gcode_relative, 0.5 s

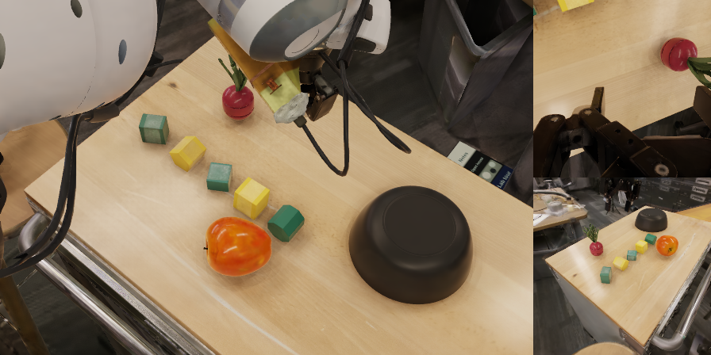R 663 43 143, 7 26 -96, 24 93 27, 80. Camera 193 -304 793, 44 35 -83, 62 -78 0

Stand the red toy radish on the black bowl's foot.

G91 G1 X9.2 Y54.4 Z2.4 A-7.6 B2.5 C0.4 S80.1
